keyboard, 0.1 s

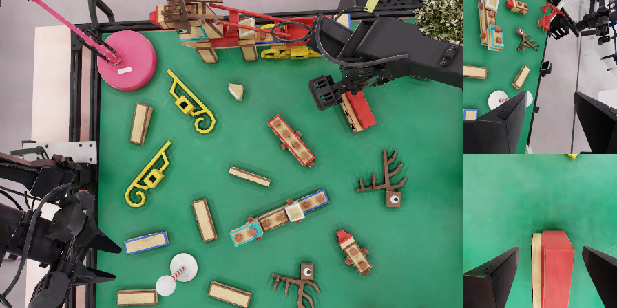R 150 760 176, 0 100 0, 92 0 40, 59. L -261 525 -143, 70 58 -42, 15 -69 -71, 44. Camera 822, -13 99 5, 99 13 0

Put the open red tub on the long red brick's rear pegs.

R> f7
